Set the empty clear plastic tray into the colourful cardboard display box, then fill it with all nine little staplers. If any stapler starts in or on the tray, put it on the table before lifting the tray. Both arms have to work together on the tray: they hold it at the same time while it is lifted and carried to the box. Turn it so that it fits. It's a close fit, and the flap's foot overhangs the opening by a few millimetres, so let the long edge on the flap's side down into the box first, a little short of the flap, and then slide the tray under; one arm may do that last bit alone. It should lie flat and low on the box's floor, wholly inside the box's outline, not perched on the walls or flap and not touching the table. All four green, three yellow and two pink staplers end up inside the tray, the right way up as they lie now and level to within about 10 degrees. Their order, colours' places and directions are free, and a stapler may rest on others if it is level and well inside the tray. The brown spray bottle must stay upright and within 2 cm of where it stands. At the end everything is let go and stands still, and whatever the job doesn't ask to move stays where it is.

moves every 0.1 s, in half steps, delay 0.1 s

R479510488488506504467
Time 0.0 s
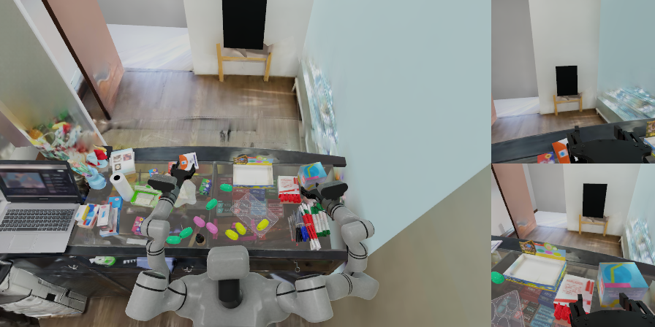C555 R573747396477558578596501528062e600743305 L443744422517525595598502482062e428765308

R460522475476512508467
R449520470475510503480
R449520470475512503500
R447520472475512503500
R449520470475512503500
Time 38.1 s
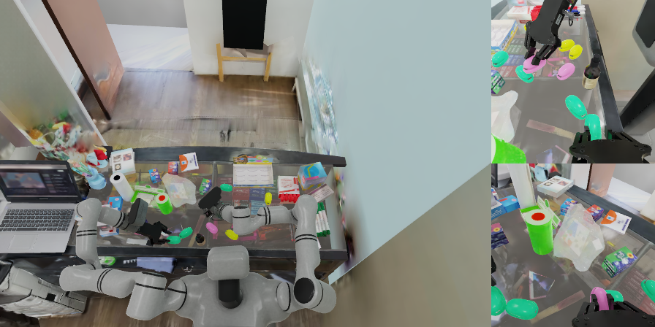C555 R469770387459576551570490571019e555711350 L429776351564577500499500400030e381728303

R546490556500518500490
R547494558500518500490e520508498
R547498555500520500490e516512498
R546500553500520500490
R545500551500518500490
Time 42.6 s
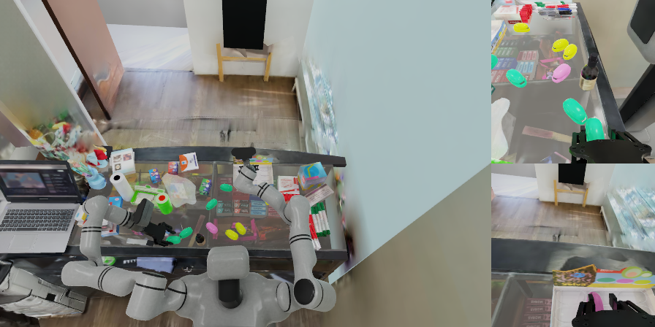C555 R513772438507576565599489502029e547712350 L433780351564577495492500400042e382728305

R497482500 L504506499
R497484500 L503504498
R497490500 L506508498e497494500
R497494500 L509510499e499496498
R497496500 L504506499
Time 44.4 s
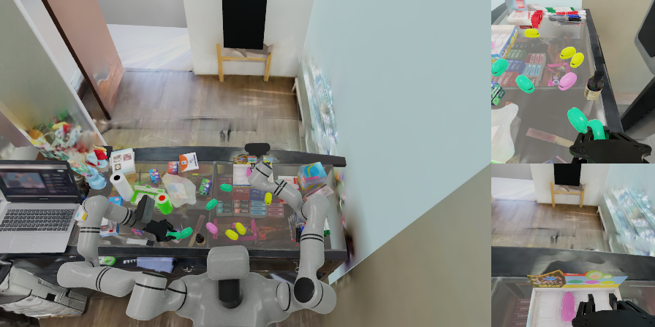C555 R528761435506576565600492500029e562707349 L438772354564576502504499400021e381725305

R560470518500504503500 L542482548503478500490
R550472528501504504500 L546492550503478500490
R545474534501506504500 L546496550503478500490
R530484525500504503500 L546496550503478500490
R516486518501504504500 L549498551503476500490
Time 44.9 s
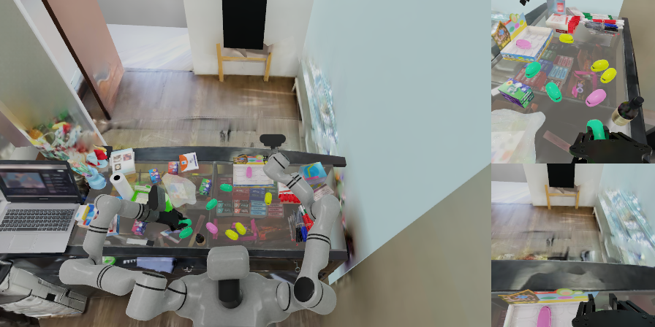C555 R540755441506576564600494497029e568704348 L448770367561577517528498404021e382726308

R511492515 L549498551504478499490
R511492515501502502500 L549496551504480499490
R508494511500504503500 L549496551503478500490
R508494511 L550494552503478500490
R508496511501502504500 L550494552503478500490e529512546
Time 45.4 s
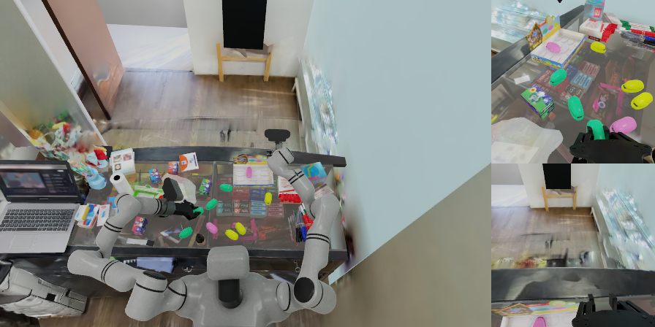C555 R543753444506577564600496495029e567702348 L460770381555577531551499414021e386727315

R508498511 L552494551504478499490e534512550
R511502512500504503500 L554496547504480499490
R511502512 L552494548503480500490
R504506509501502504500 L552492551503478500490
R503512508 L555492552503478500490
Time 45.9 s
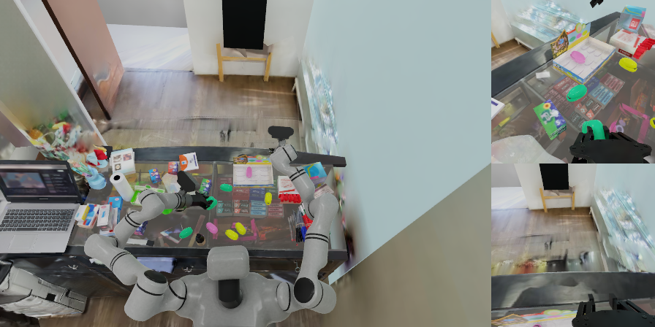C555 R545752447505576564600500493029e566702349 L471770394546577544570499429021e395728327

R504512502 L554494550503480500490
R502506499 L551496550503480500490
L551496550501478502490
L552496548501478502490
L554496547501478502490
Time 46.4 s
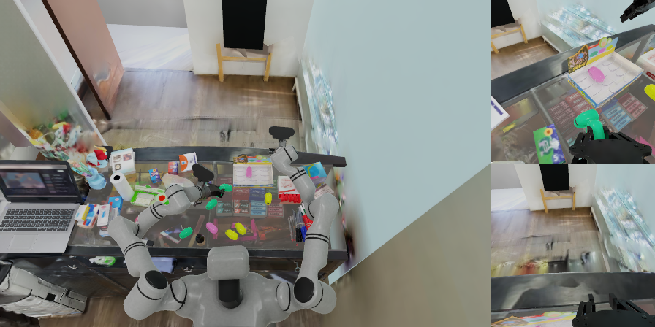C555 R545754447505576564600500493029e566703349 L483769408534576554585500447021e411727340

L551498547501476502490
L552498548501478502490
L554500547500478500490
L550506545500476500490
L547510540500478503490
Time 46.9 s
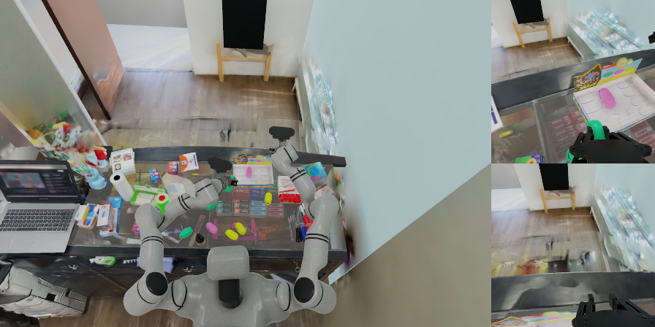C555 R545754447505577564600500492029e566703349 L494770421520576561595499469021e430724348

L531506522500488503490
L521506512500488500490e547502500
L512510513500478500490
L512516506498476501490
L511514502500476503490
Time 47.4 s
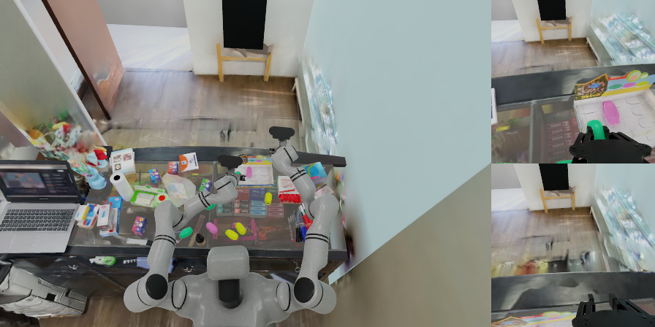C555 R545754447505577564600500492029e566703349 L499772426509577564599499487021e445723349

L504516502500476503490
L504516499500480503490
L502516499501488502490
L502516496
L499516498
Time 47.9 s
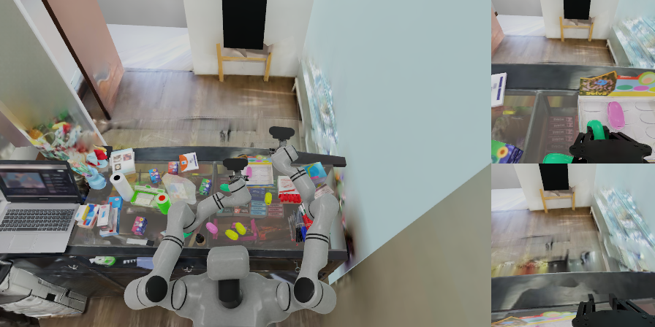C555 R545754447505577564600500492029e566703349 L500776426499576565600500502021e454723347

L500516500
L500510500
L498510501
L497512502e497494502
L498512501e495492504
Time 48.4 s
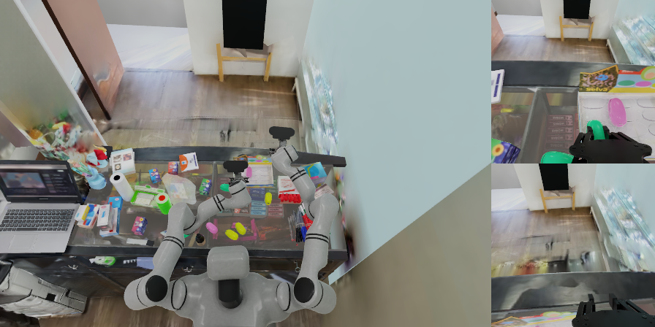C555 R545754447505577564600500492029e566703349 L500780425499576564600500502021e454724347

L497502502
L497496502
hold
hold
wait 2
R476508488500490497500 L500498500498500501514
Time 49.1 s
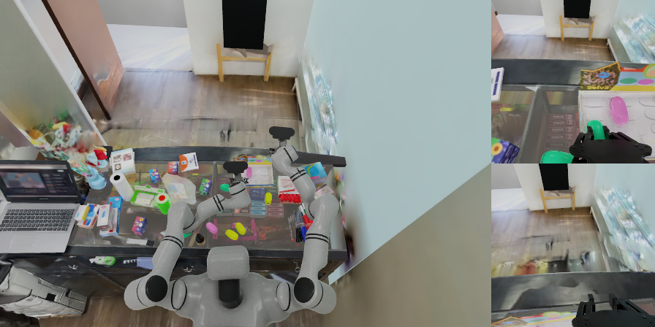C555 R545754447505577564600500492029e567703348 L500780426499576565600500502021e453723348

R451514474502478496500 L500498500498500501510
R443520465500472497500 L496472501500506500506
R448520466499472496500 L492450499500510500500
R445518466501472494500 L474442499502514499500
R443518465502472496500 L461450494500518500500
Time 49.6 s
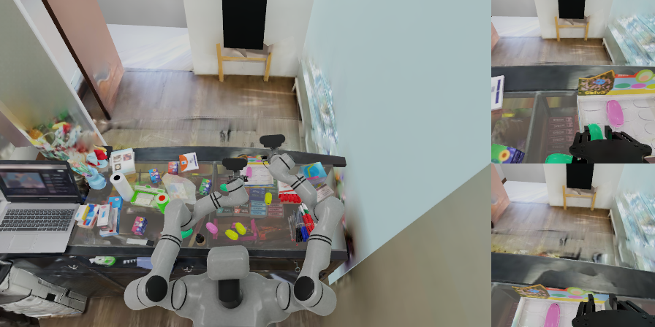C555 R531758440493576565599496516029e571707347 L499772425504576564600500494030e447721349

R443520465500472497500 L444458494500518500500
R443520465499474496500 L441460494500518500500
R440518465499472496500 L437464491500518500500
R437518464500470497500 L440466492502518499500
R440520465500472497500 L437468491500518500500
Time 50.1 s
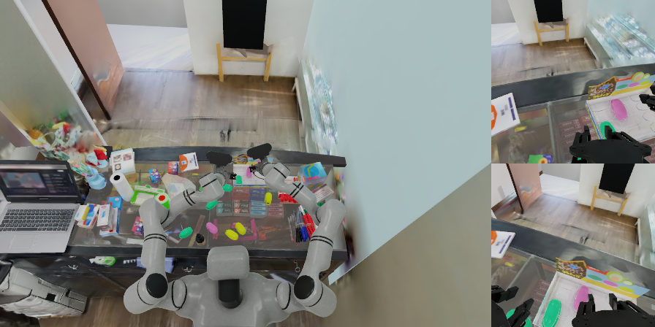C555 R516762431479576562591492540029e573711346 L486762422516576563597501475030e428719349

R439522463499472496500 L439468490499518498500
R439520463500472497500e488524501 L443468492500516497500
R439518463500472497500e488524501 L445474493500518500500
R439522463499474496500 L460482497500518500500
R441518466500474497500 L473486500499516498500
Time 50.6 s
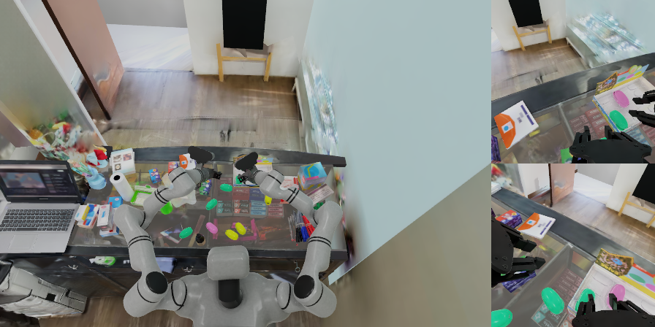C555 R501768422468577556578488561029e572715346 L473755419527577558590501457030e413717345

R459510478502482499500 L486494498499510498500
R474508484500484497500 L487494499500510497500
R475510483500476497500 L490494497500518500500
R475510486500472497500 L483494500499518498500
R483508490500474497500 L484494499499518498500
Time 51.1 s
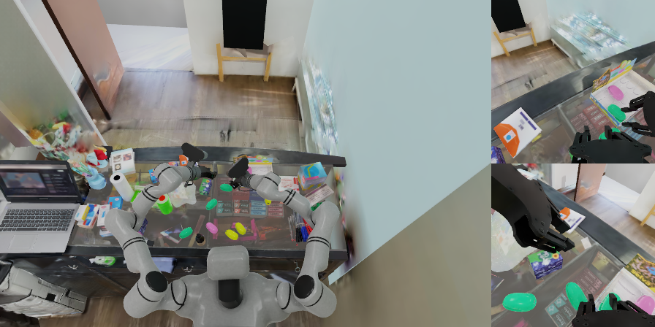C555 R493770417459577548562484577029e570716347 L470754418536577553582501443030e407716342

R484506492499476498500 L483494500499516498500
R485506493499474498500 L484494499499518498500
R485506493500474497500 L484496499499518498500
R483506493500476497500 L484498499499516498500
R486502495500486500500 L490498500499508498500
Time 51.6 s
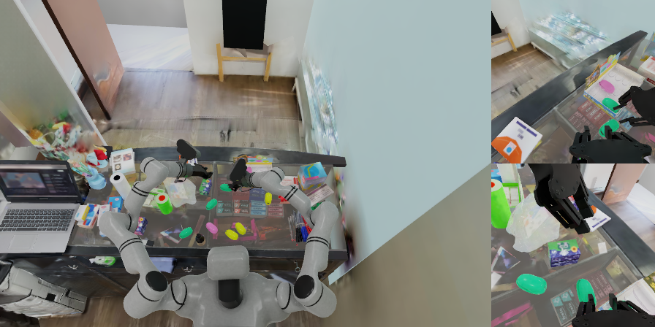C555 R490773415452579538540481590029e569716347 L466753417545577546571501429030e404716340

R489504495498486501500 L493502500499508498500
R491506494500480497500 L494506499499516498500
R491506494499486498500 L493506500498510497500
R489506495499484498500
R492510496500478497500
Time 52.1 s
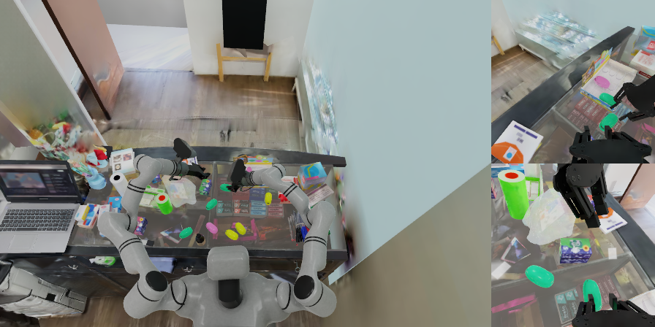C555 R489775414448580531526480595029e566717348 L465754417548577542565500424030e404715340

R492508496499484498500
R493502497
R493498497
R494498499
R496498498
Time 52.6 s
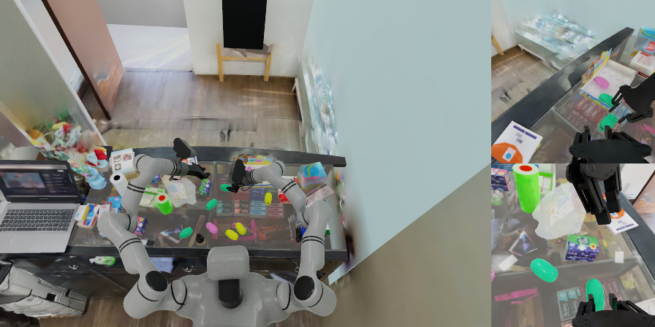C555 R488776413447581527519481596029e563716348 L465754417549577542565500424030e404715340

R497496500
R497496500
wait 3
R494504502500500500512
R490510503500500500512
R487514502500500500508
R490516503
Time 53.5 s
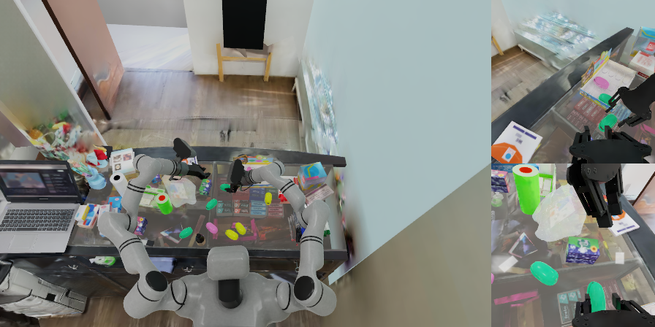C555 R486777414447580527520481596040e562717348 L465754417549577542565500424030e404715340

R492514503
R492514503
R495512504
R494512502
R492512503
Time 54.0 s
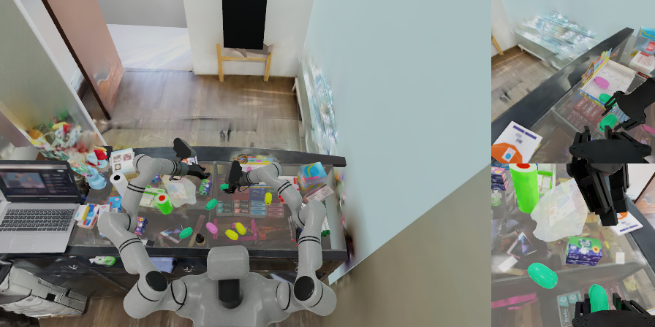C555 R484780415447580527520481596041e560718349 L465754417549577542565500424030e404715340

R494510502
R498506501
hold
hold
hold
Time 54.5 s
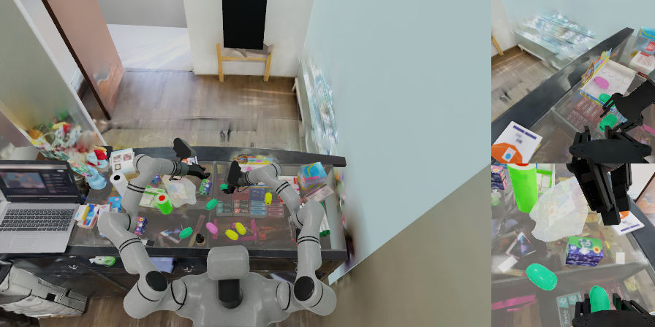C555 R484781415447580527520481596041e558718349 L465754417549577542565500424030e404715340

R500502500500500500471
R500502500500500500471
R500502500500500500481
R501502502500500500491
R501502502500500500492
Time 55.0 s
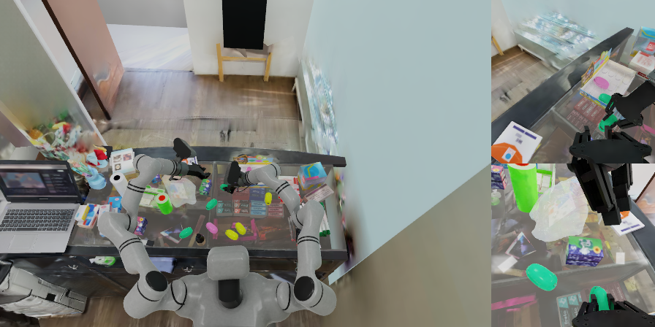C555 R483781415447580527519481596020e559718349 L465754417549577542565500424030e404715340

R500500500500500500492
hold
R500474500500506500490
R502446499500514500490
R515430507503524500490
R529432513504532499490
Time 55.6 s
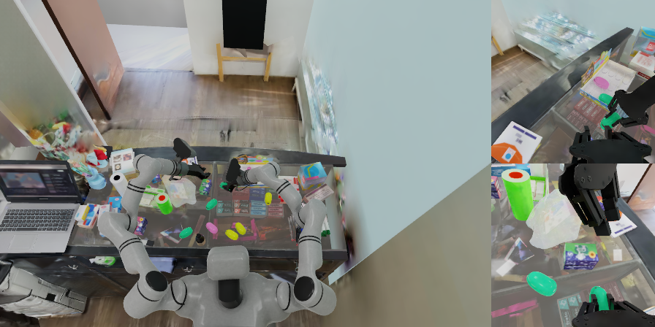C555 R484773415450580532531483593019e562715349 L465754417549577542565500424030e404715340

R550452518503536498490
R564468520503536498490
R574486520503536498490
R575492522502536499490
R574498520500536497490
